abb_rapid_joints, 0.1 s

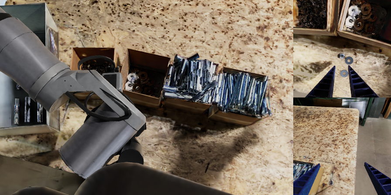R joints -17 -46 -27 -132 -59 91 -81, 437 -313 199, 78 23 -59, 26 -96 -2, 103. L joints -95 52 -82 -142 75 88 -46, 240 101 57, 25 9 -96, 34 -94 0, 30. Camera 148 6 737, 24 7 -97, 29 -96 0
T_ROB_R: MoveAbsJ [-17.5,-45.7,-27.4,-132.2,-59.5,90.6,-81.0], vmax, fine, tool0;
T_ROB_R: g_MoveTo 103.4;
T_ROB_L: MoveAbsJ [-94.8,51.5,-81.7,-142.0,75.1,88.3,-45.9], vmax, fine, tool0;
T_ROB_L: g_MoveTo 30.3;

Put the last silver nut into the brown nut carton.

T_ROB_L: MoveAbsJ [-94.0,50.2,-82.9,-140.5,74.0,88.6,-47.9], vmax, fine, tool0;
T_ROB_L: g_MoveTo 31.1;
